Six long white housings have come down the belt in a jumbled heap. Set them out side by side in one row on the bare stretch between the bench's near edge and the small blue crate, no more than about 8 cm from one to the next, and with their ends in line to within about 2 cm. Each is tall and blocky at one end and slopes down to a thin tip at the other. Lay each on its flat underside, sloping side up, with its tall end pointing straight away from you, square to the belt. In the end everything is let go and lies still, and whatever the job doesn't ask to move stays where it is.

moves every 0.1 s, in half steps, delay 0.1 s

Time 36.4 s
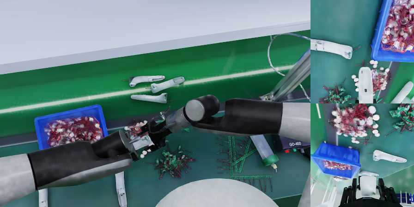C568 R494731311439578485543517411045e608659300 L485736306511597523457484589027e414639260

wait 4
R500486498
R502472496 Le510474501
R493444493497504506500 L483504490498490496490e494478483
R485424490495508512500e515476491 L463506484499482492490
R454418495489518527500e515500493 L429516465493462485490
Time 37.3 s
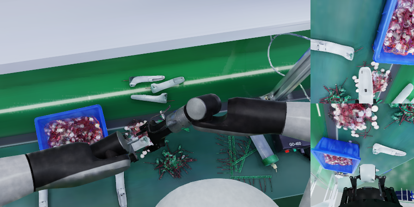C568 R492723309436575484541516410046e609658299 L483736305512596523453485587027e413638256

R431422503482528538500 L403522448490446481490
R429430511475534544500 L388526440490436483490
R433432523473538544500 L386526438487434485490
R447434543474542542500 L386526438485434488490
R458436554474544542500 L386526438483434494490e477566367
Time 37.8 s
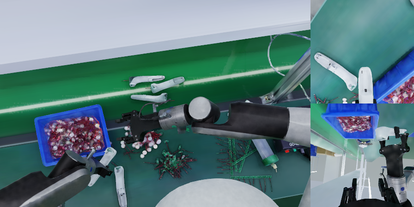C568 R475702314411545497507507401046e611665298 L457743291514597521415500553027e397647228

R475442570472546537500 L386526438482436498490e492558387
R488450581470548535500 L384528438480436502490
R502460595470550533500 L388530440477440506490
R516472600469552531500e489556491 L391532445477444508490
R531486608467552529500e489556489 L422550458483460506490
